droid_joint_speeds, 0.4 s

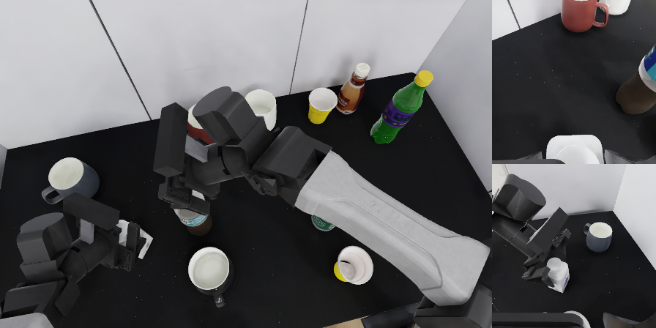R joints 36 112 111 -38 -31 -22, 376 58 235, 24 81 -53, 96 -29 0, 67. L joints -7 88 52 -11 24 22, 367 206 75, 58 -48 -66, -62 -78 2, 74. Camera 152 1 749, 41 -12 -90, -28 -96 0

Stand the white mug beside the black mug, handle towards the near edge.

[-0.01, -0.01, 0.02, -0.04, -0.01, -0.01, 0.11, 0.01, -0.02, 0.01, -0.03, 0.01, 0.01, 0.00]
